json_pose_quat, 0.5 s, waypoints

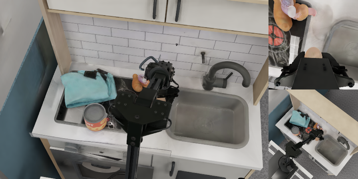R 314 -48 115, -1 1 -100, 20 -98 -1, 34. Camera -196 -37 951, 54 7 -84, 12 -99 0
{"arm": {"position": [0.314, -0.048, 0.115], "rotation": [0.006, -0.995, -0.102, 0.004], "gripper": 0.034}}

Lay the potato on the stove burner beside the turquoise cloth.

{"arm": {"position": [0.314, 0.060, 0.107], "rotation": [0.004, -0.972, -0.236, 0.008], "gripper": 0.000}}
